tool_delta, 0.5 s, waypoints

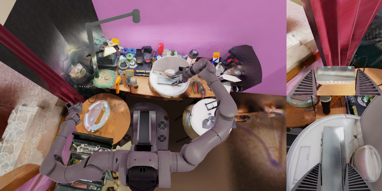R 232 1120 553, -46 88 9, 13 -3 99, 58. L -626 1298 392, -37 77 51, 80 -1 60, 100. Camera 1407, -1 93 36, 100 1 0

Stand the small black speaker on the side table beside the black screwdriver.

R498496503500500500459 L498500491500500500460
